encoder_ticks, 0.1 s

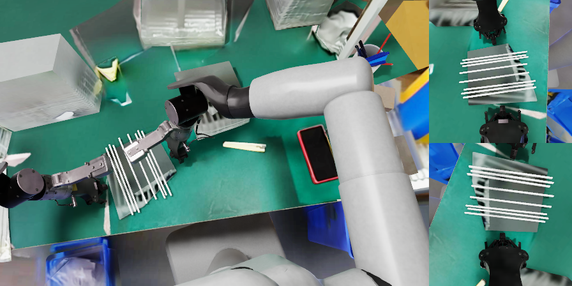R joints 83 16 -117 -77 47 27 39, 398 25 14, -8 33 -94, 98 22 0, 0. L joints -72 64 103 -93 -25 18 -50, 375 247 14, 1 -34 -94, -100 -1 -1, 0. Camera 142 -52 860, 28 -5 -96, -34 -94 -5
2997,2228,722,1171,2582,2354,2491,0,1224,2776,3218,988,1766,2250,1482,0

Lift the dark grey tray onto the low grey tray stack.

2990,2220,720,1179,2579,2351,2489,0,1231,2769,3220,994,1764,2249,1487,0
